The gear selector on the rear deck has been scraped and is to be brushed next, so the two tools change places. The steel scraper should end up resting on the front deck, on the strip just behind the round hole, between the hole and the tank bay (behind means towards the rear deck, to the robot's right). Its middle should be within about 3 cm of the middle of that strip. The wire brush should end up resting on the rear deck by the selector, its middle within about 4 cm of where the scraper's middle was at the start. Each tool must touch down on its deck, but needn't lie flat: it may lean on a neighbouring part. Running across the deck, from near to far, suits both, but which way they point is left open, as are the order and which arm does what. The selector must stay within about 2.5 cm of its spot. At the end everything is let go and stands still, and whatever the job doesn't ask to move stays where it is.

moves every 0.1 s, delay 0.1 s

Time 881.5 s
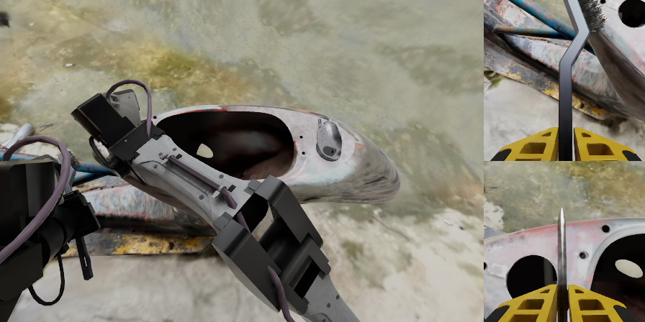C561 R443631346474570566594501535006 L429616294472580553589501546009

R500530502496499496495
R500528502497499497495
R500524502497499497495
R500523502497499497495
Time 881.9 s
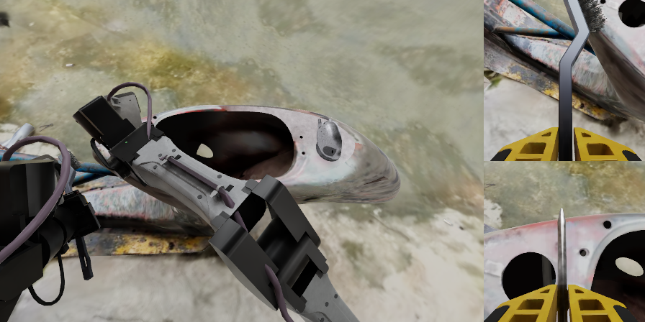C561 R443633346474571566594501535006 L429616294472580553589501546009

R500523502497499497495
R500523502497499497495
R500521501497499497495
R500514501
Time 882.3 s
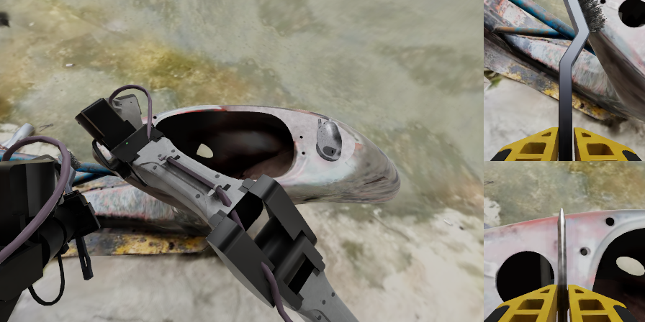C561 R443637346476572565593500535006 L429616294472580553589501546009

R499504501
hold
hold
hold
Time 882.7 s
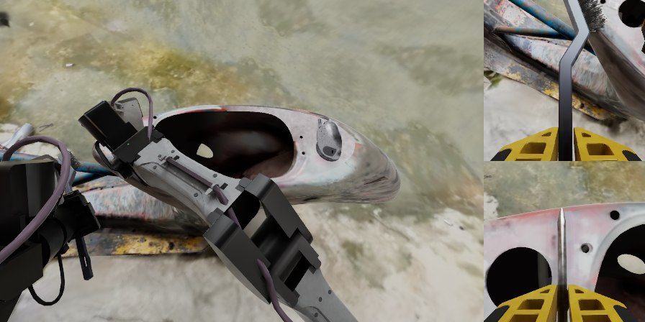C561 R443639346476573564593499536006 L429616294472580553589501546009

hold
R500500499500500500525
R500500500500500500525
R500500499500500500517
R500500500
hold
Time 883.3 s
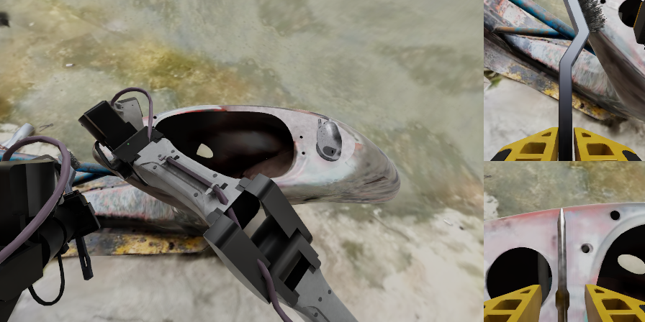C561 R443639346476573564593499536029 L429616294472580553589501546009

hold
R500498500
R500496499501500501500
R500484500502500503500
R500473500503500504500
R500459500505500506500
R499444500506500508500
R500443500506500508500
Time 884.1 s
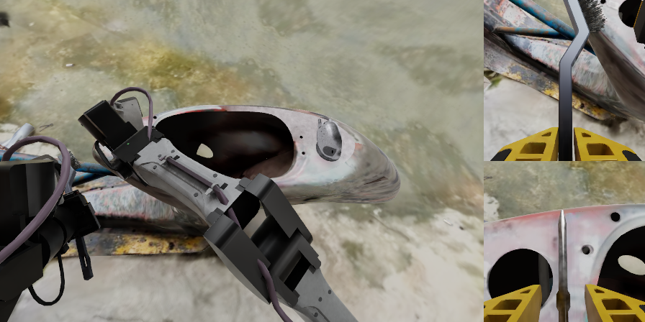C561 R443638346475572564593500536029 L429616294472580553589501546009

R501440500507500508500
R504443500506500508500
R513450500505501506500
R523456500503502504500
